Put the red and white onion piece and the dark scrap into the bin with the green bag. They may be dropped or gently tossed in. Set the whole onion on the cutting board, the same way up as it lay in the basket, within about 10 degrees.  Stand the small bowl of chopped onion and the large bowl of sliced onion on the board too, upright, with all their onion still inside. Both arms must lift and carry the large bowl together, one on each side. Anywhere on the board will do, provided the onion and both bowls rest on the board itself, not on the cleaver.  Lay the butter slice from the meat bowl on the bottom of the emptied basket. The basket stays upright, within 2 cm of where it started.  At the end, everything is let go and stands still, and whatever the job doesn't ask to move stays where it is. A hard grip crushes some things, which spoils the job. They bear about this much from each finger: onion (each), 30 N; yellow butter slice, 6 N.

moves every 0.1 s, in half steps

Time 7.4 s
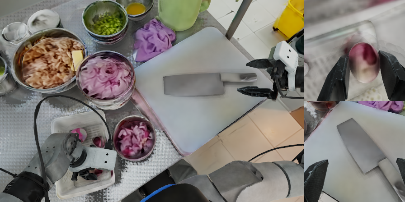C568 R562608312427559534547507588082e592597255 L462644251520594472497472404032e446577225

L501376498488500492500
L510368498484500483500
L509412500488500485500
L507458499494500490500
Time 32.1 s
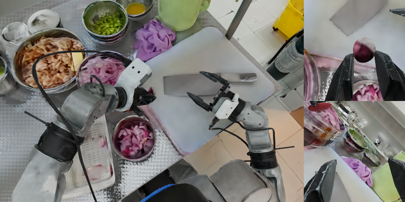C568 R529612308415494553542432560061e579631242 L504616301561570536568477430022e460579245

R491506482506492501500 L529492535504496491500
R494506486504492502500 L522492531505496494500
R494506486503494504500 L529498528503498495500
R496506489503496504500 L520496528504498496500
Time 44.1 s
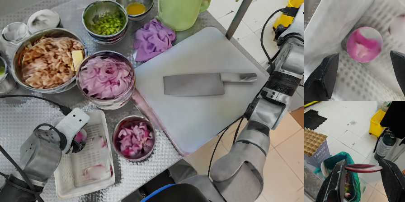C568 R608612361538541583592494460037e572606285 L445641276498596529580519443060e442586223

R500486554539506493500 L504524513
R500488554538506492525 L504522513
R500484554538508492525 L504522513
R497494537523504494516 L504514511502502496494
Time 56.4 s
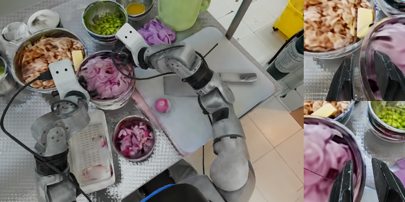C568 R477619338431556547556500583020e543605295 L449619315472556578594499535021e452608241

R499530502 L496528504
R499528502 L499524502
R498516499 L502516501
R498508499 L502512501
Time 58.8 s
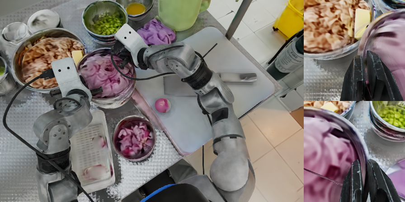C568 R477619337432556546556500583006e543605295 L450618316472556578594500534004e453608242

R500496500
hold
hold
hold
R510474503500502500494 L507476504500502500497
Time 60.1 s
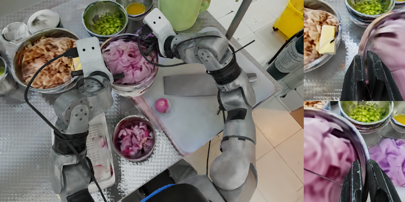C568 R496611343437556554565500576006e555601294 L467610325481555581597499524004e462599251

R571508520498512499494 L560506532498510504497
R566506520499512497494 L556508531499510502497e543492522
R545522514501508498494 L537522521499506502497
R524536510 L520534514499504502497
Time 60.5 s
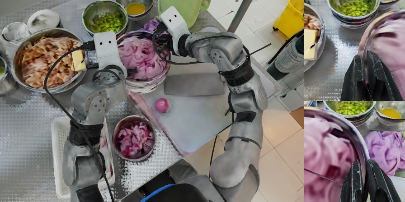C568 R505613346440556557569500572006e561601292 L476612329485556582598499519003e468598253

R515540505 L512538508
R509532504 L506534505
R504518502 L501520503
R502512501 L499510502
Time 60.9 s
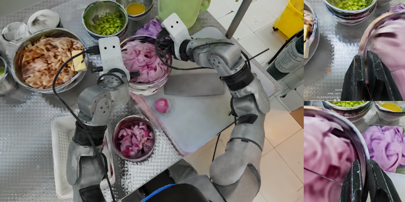C568 R507617346440556558569499572006e563603291 L477617330486556582598499518003e468601253

R503506504497502501514 L497506501500500504514
R504506504497502501508 L494506499500500504511
R506510505496502498505 L498508499499500502508
R516526504495506493500 L505512498
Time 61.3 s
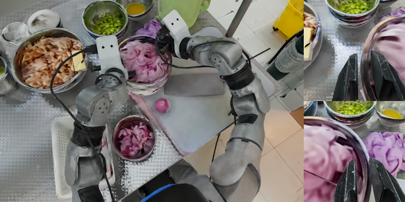C568 R506614346437552558568500573014e563602291 L476615330485554583598499519014e467600253

R517482497496504496500 L494474495501500503500
R518436491497502496500 L483432494504498504500
R518436487502500505500 L457448487513496505500
R518466487504498509500 L442496482516494504500
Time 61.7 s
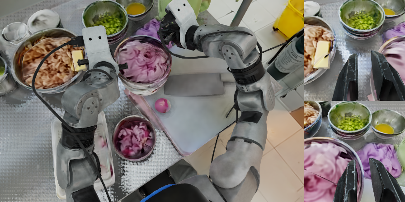C568 R507601345435547560568499574014e563597291 L468605329480548586597500523014e464597252

R513488488507494513500 L440522481520494505500
R503486477509488513500 L446516486525496508532
R502500465508484511500 L441522488524494510532
R501502458507480508500 L440524490524494510520
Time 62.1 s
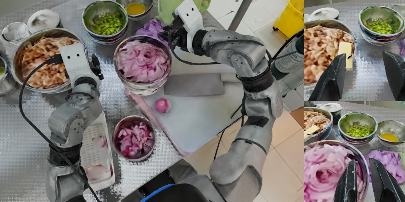C568 R508597340426537557561499580014e569600288 L455608325473534590596500529043e456608245

R498510450504478502513 L453542499517498506500
R498520445499476497513 L461560507509500504500
R498532441495474493508 L464576513505502503500
R503528463494484495500 L477558511
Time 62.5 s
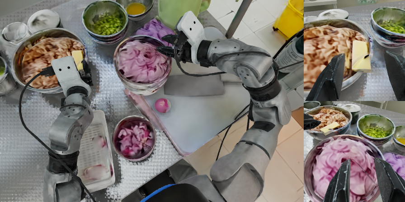C568 R506597330418535545547497588027e573601285 L446616326471527592595499530045e453614240

R502532456495482493500 L493536505
R501540445494478490500 L507518504
R500542446492478489500 L508520502
R499536444493478492500 L508522502
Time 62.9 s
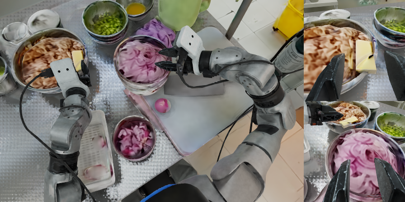C568 R505600319413537531532495595027e576602283 L446617327471525592595500530045e453615240

R500540437491474491500 L509520500
R505540446491478491500 L506516501
R503538445491478491500 L506510501
R501542440492476489500 L504506500
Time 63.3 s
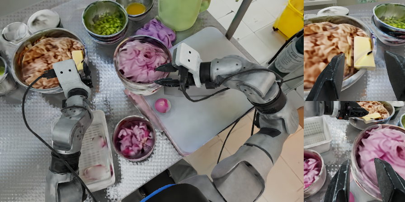C568 R504602309410540517517495599027e577603281 L446619327471526592595500530045e453615240

R502540447491480491500 L503504499
R502540447491478491500
R501540440491476491500
R503540450492480489500
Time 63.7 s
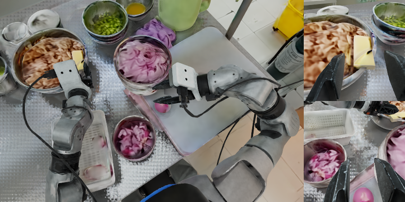C568 R502606295410544498495495600027e578605279 L446619327472527592596500530045e453616239

R501540445492480489500
R501542440489476490500
R500540446489480490500
R497542445488478492500
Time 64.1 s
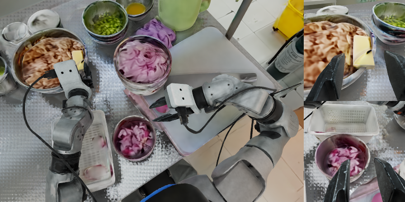C568 R501610284413547483478494597027e578606279 L446619326472527592596500529045e453616239

R494546441488474492500
R494540450488478492500e501504498
R490542453490480493500e497504501
R488542453489480495500
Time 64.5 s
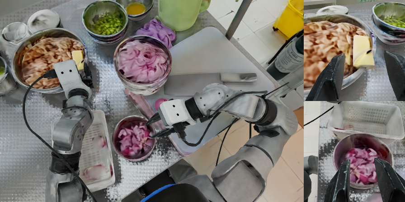C568 R500614273419549468461495592027e577606280 L446619326472527592596500529045e453616239

R486542453488480496500
R493534474489490495500
R495534479489492495500
R496532482489494495500
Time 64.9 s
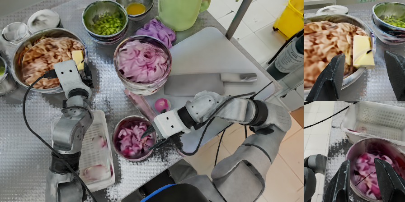C568 R498617267423548459451495587027e575608281 L446619326472527592596500529045e453616239

R494530481488494496500
R495528484489494495500
R495526488491496496500e497502501
R496524491491498496500e500498500
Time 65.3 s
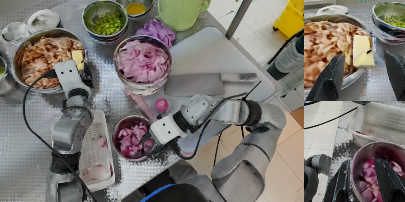C568 R497619263426547452444496583027e574609283 L446619326472527592596500529045e453616239

R497524492490500493500
R496522494491502496500
R497522496492502494500
R497522496491502496500
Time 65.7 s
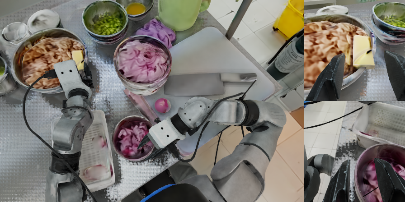C568 R496620261427547450441496581027e573609283 L446619326472527592596500529045e453616239

R498520499491502496500
R499518502491504496500
R501516503492506494500
R501516503490506493500
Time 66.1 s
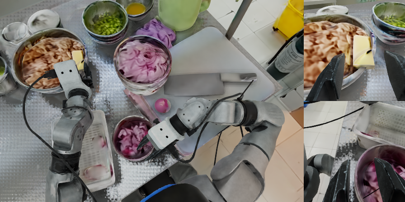C568 R496620261428547449440495580027e573609283 L446619326472527592596500529045e453616239

R500516504490506493500
R500516504490506493500
R500514504494506495500
R501508503495504497500
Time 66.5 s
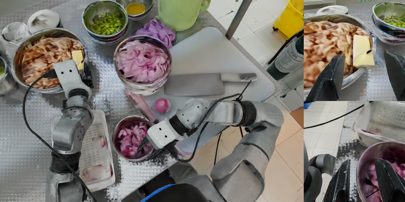C568 R496622261428547449441499581027e573610283 L446619326472527592596500529045e453616239

R499504502
hold
hold
hold
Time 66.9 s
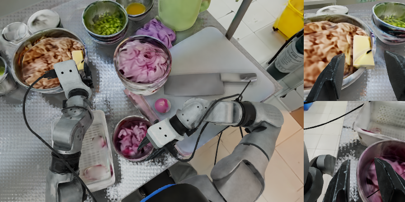C568 R496622261428546448442501581027e573611283 L446619326472527592596500529045e454615240

hold
R493524492 L494514526
R486548484 L486528551
R485552481 L479530555
R493544487 L475528541500496504500
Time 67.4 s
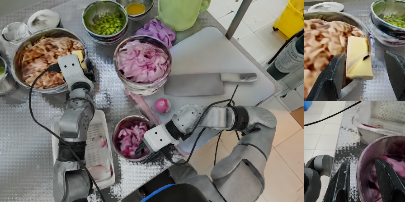C568 R494628259427546449443501582027e571615282 L447623333473528592596498528045e457614244

R499538493 L477528533
R502524496 L485524526
R502510496 L487518518501500507500
R502500496502498501472e503490504 L489506508501500507491
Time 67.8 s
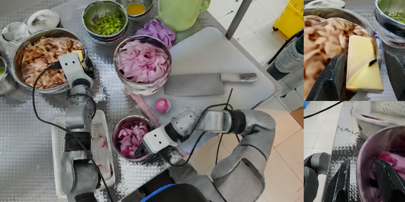C568 R493632259427547450443500582021e572617280 L444628338472527592595497530044e462612248

R503500495500498500472e503488504 L492504503499500506491
R502502496500498500486 L496504500497500505494
R502502496498500499490
R502502496498500499490
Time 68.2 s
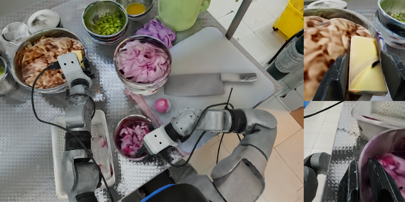C568 R493632259427546450443499582011e572616281 L443628338471527592595498530037e463611249

R502502496499500497490
R502502496 L502500501498502504495
R502502496 L502500501499502502495
R504502497
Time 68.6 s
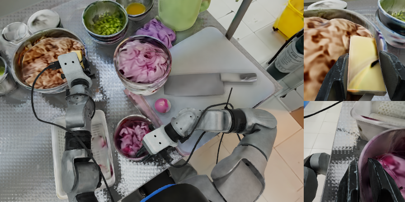C568 R493632259427547450443499582011e572616281 L443628338471527592595500530034e463611249

R504502497
hold
hold
R501486498 L502486496
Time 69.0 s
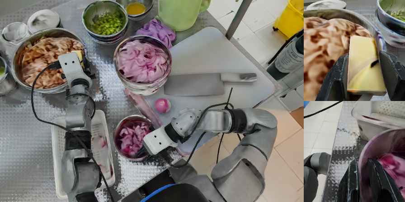C568 R493632259427547450443500582011e572615281 L443628338472527592596500529034e462611249

R501472498 L502470492
R499458502 L504456488
R495448502502500505490 L500452487
R491458504504500509490 L500466491
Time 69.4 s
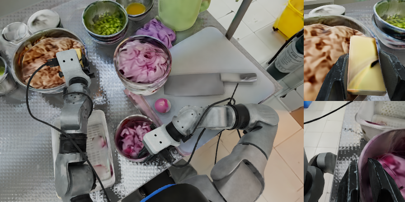C568 R495628258430549448442504582011e571613283 L444623336473528592596502528033e460610247

R492472503503500508490 L499478497
R491484504503502508490 L496484500504496497500
R490486506504502509490 L494486499504496497500
R492486507504502509490 L494488499504496497500
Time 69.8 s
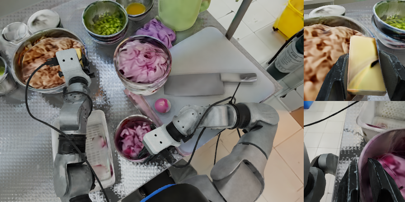C568 R495627258430549448442504582011e571612284 L444622336473529592596502528033e459610247

R492486507504502509490 L496486500505498498500
R492488507503500508490 L496488500
R494494504 L497490501
R496496503 L496496500
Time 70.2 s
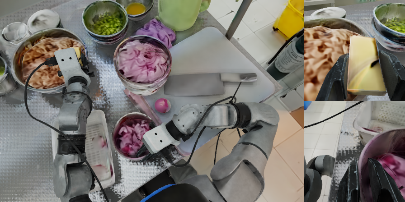C568 R494625259428547449443501582011e571612284 L444621336472527592596501529033e459610247

L497498501
hold
hold
hold
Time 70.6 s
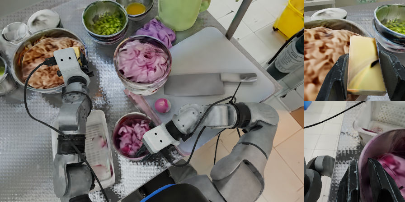C568 R494625259428547449443500582011e571611284 L444621336472527592596500529033e458611246

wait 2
R509472504500502500490 L508502471498506499500
R517446511500504500490 L514504442496510500500
R526426515501506498490 L524502420496516500500
R519442507 L536500446496516498500
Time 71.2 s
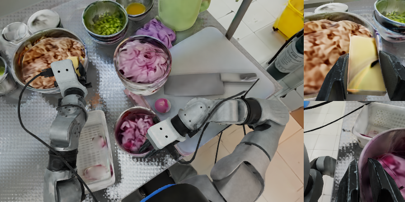C568 R496617261427548451444499583011e574606283 L444622327476529593597502525033e452615239

R531458513497510501490 L529498443496514498500
R546472525497520501490 L524502434496514498500
R558472536502526501490 L521506419495516497500
R538470526507518504490 L522500442497514496500
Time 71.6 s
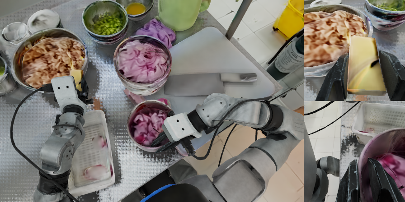C568 R504613264422546458454502589011e581604276 L448622315484531594599502516033e447618229

R540480527507518504490 L522500442497514496500
R548494529503522499490 L518504433496512498500
R560500537501530498490 L517508417494514499500e486520435
R545500531504524497490 L516502441496512498500e494516454
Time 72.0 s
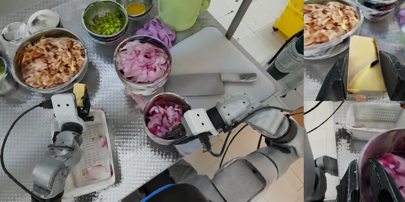C568 R511611268417545467463501593011e585609269 L451623305491533594600502509033e444620221

R546500530504522497490 L514500440498512499500
R552502531502524496490e521508445 L513502430496512498500
R560506537500530496490e523506433 L518510415495514497500
R544500529501522498490 L516502441496510498500
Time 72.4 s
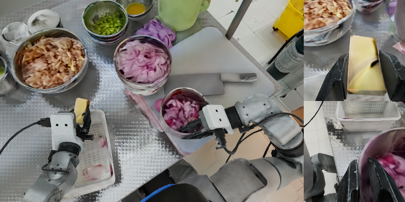C568 R520611273413546481479501598011e588612258 L454623292499535594600501501033e443620209

R545502531503522499490 L513514444492508498500
R552508531499524497490 L508532439486506497500
R564514537497532496490 L505548424481506497500
R543510526499520497490e511488452 L505528451487506498500
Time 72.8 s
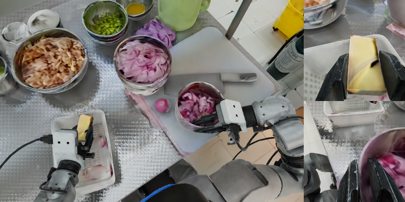C568 R529612278411546493492500600011e589615250 L456629281503543590600501496033e443619200

R526526515499512497490e506490456 L497538470485500499500
R513542506 L491560478479494498500
R509554504498504499490 L486586470470490498500
R508558502 L483592471466490501500
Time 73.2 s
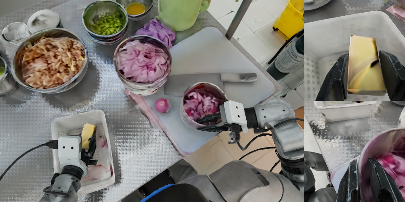C568 R531618280411545498497499600011e589616244 L457637278504552585600499496033e444619197

R504558497e501496467 L482588478468490502500
R504552497e505484473 L486574484470494501500
R502544496 L489558490477496502500
R498524499 L491536491484496501500e504514509
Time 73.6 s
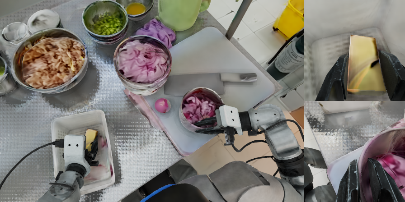C568 R532626280411546497497500600011e589616240 L456646276502562578600500498033e444621199

R502514496 L492526489489496499500e505514503
R502506496496500498514 L491520487491496500513
R502506496496502498514 L490518488493496501513
R503506495496502498511 L491514491496496500508
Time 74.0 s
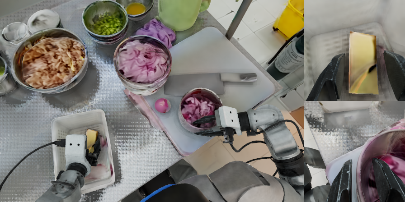C568 R531626280411545498496498600023e589616240 L456648276502564577600500498045e444622200

R503506495 L493512492
R503506495 L494508495
R501504498 L496506496
R503464499 L499460497513502500500
